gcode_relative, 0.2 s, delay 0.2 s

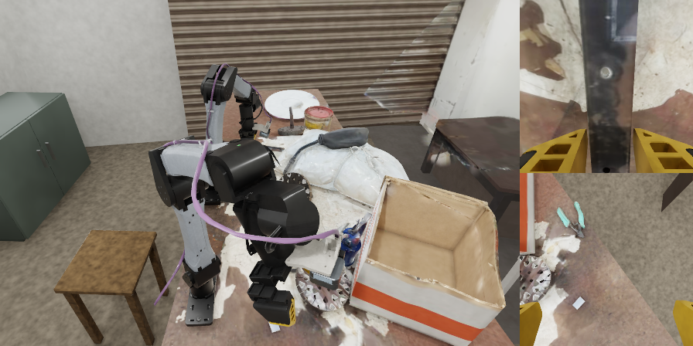R 214 -452 331, 43 -24 -87, -49 -87 0, 92. L 154 497 45, 9 -9 -99, -25 -97 6, 29. Camera 130 -753 798, 4 81 -59, 100 -5 0

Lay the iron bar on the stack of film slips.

T1 G91 G1 X0.0 Y0.0 Z0.0 A0.0 B0.0 C0.0 S92.7
T2 G91 G1 X4.9 Y-25.9 Z39.2 A-0.5 B-0.8 C-4.0 S0.0
